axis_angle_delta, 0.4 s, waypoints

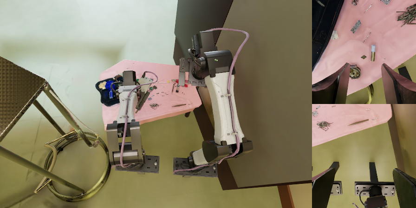R 275 -85 302, 48 1 -88, 1 -100 -1, 87. L 288 177 73, 43 -9 -90, -46 -88 -13, 48. Camera -136 42 906, 46 3 -89, 7 -100 0

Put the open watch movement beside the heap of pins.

right position: 0.0 0.0 0.0
left position: -2.5 3.5 -0.9; rotation: 0.26 0.61 0.75 8.5; gripper: 4.8
